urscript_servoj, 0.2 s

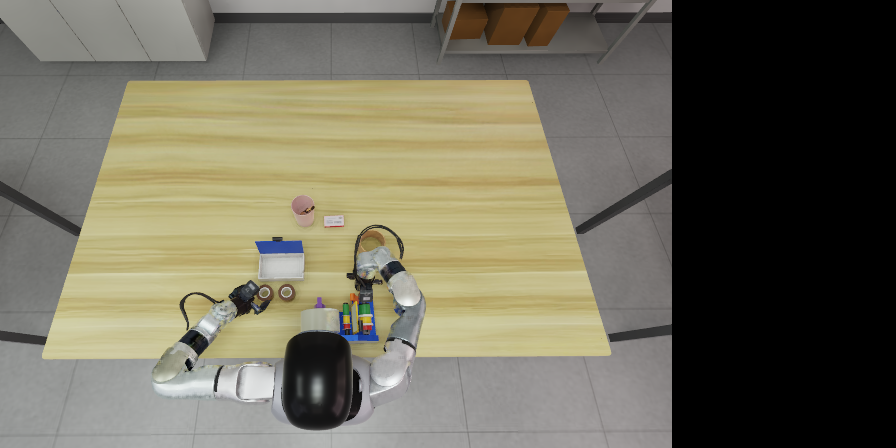R joints -72 -33 81 44 -26 -66 60, 262 -111 33, -18 0 -98, 6 -100 -1, 20. L joints -1 86 -31 -18 -60 18 -14, 239 203 59, 50 -41 -76, 64 77 0, 69. Camera 14 -26 1101, 40 0 -92, 0 -100 0
servoj([-1.2519, -0.5759, 1.4152, 0.7751, -0.4557, -1.1571, 1.0393]) # right
rq_move(195) # right
servoj([-0.0250, 1.4999, -0.5377, -0.3211, -1.0470, 0.3213, -0.2360]) # left
rq_move(46) # left

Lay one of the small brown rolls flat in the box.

servoj([-1.2515, -0.5773, 1.4152, 0.7700, -0.4559, -1.1559, 1.0393]) # right
rq_move(255) # right
servoj([-0.0383, 1.4745, -0.5503, -0.3073, -1.0290, 0.3332, -0.2335]) # left
rq_move(45) # left
